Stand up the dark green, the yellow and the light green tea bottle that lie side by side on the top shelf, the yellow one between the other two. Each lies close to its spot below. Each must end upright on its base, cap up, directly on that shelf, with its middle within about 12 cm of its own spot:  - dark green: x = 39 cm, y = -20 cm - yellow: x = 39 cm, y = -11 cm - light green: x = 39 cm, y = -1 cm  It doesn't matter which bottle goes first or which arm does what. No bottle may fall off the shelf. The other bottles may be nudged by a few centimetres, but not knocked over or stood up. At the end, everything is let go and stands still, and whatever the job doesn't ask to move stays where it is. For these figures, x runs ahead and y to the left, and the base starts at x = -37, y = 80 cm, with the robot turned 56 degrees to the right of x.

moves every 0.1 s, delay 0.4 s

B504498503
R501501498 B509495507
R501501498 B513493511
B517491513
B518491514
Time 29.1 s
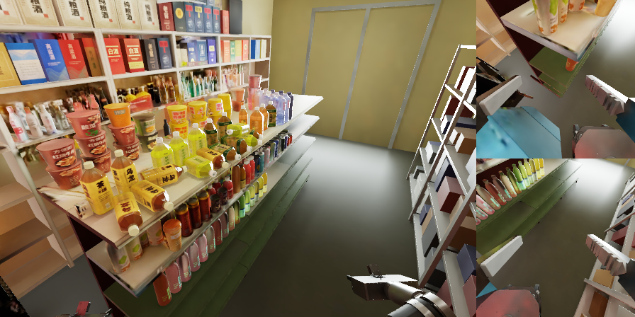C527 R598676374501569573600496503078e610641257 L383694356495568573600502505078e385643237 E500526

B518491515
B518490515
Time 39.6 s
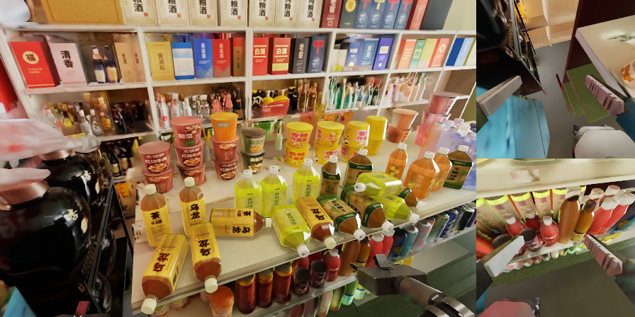C527 R597659375493555583600498509071e619639253 L383694356495568573600502505078e385643237 E500526

R500472503508497499500
R500485502505498500500
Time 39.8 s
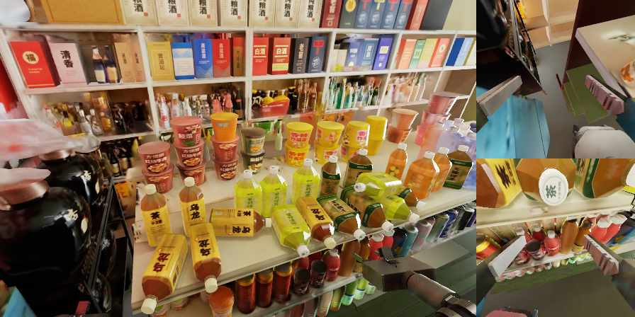C527 R596648376489545588599499513067e623638252 L383694356495568573600502505078e385643237 E500526

R500497500
hold
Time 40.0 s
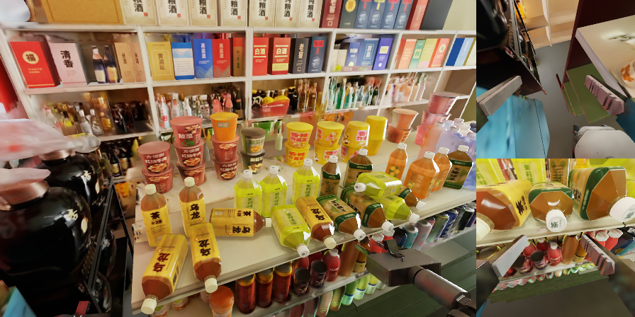C527 R596639377485537592599500516063e628637251 L383694356495568573600502505078e385643237 E500526

hold
hold
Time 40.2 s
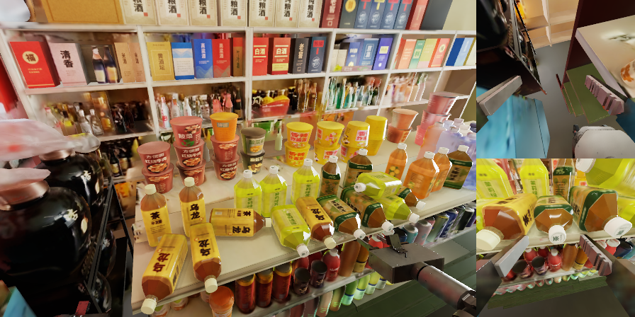C527 R595634377483532593598499519061e631635252 L383694356495568573600502505078e385643237 E500526

hold
R502504504500498500492
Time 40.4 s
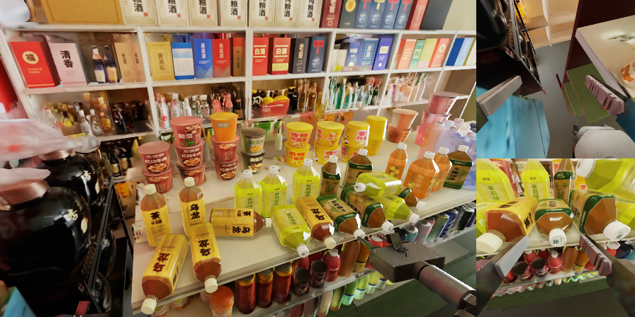C527 R595633378482531593598499519061e632635252 L383694356495568573600502505078e385643237 E500526

R503509507500495500492
R502511510500495500494
R501511513500496500495e518488511
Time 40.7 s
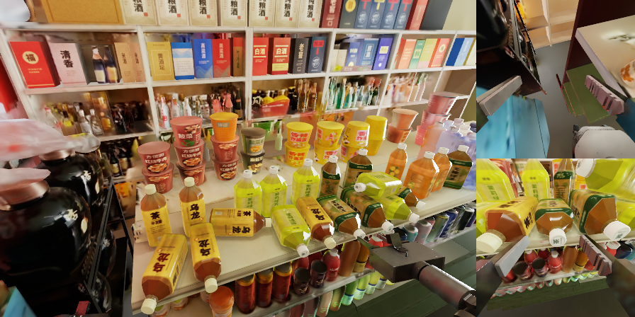C527 R595633378482531593598499519061e632635251 L383694356495568573600502505078e385643237 E500526

R499510515500497500494e514489514
R499509515500498499495
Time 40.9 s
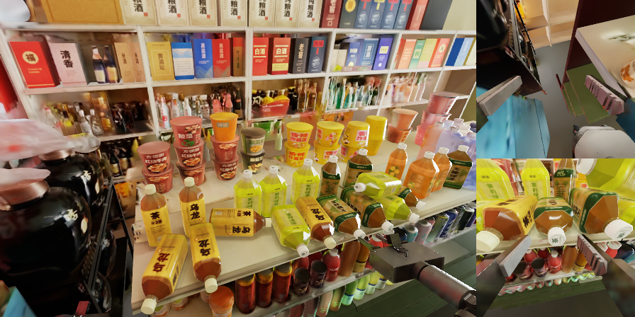C527 R596635379480531593598499521055e633634252 L383694356495568573600502505078e385643237 E500526

R497506513500499500494
R497504512500500500495
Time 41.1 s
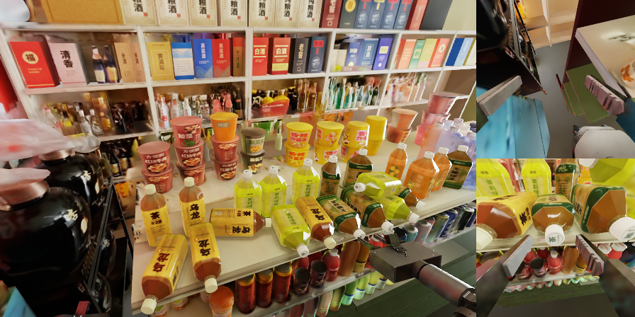C527 R596638381477531592597499525052e637632253 L383694356495568573600502505078e385643237 E500526

R497502507500500500460
R498500503500500500460
